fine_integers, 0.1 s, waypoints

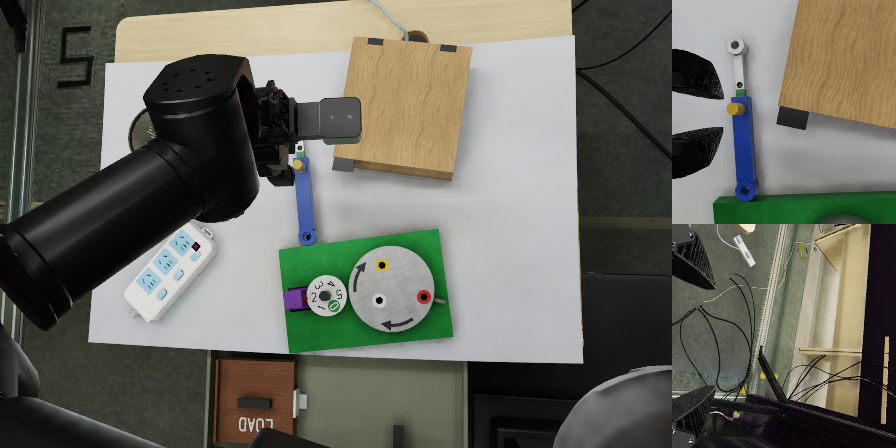R 486 -335 195, 79 22 -57, 27 -96 0, 92. L 319 422 88, -1 1 -100, -100 -4 1, 27. Camera 147 216 865, 10 17 -98, 3 -99 -17
48601,-33515,19520,-26501,-3643,-13866,9240,31894,42223,8773,-22615,21773,194,2749

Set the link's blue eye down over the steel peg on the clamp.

48600,-33516,19520,-26502,-3643,-13866,9240,31898,42125,9089,-23582,20732,170,2842
